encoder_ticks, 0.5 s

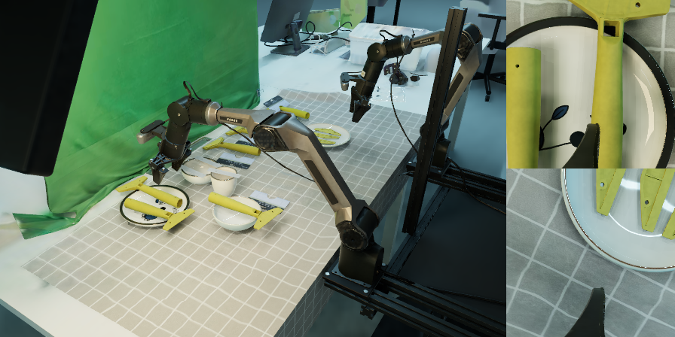R joints -4 77 -47 6 49 -37, 258 -281 110, 20 13 -97, 49 -87 -1, 73. L joints 4 130 -120 1 62 -1, 545 335 92, 36 2 -93, 7 -100 0, 73. Camera -250 1087 746, 48 -71 -52, -83 -56 0
1999,2929,1509,2119,2604,1623,73,2092,3530,681,2064,2754,2040,73

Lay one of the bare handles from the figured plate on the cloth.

1999,2928,1511,2120,2601,1622,72,2123,3542,652,2038,2749,2083,72
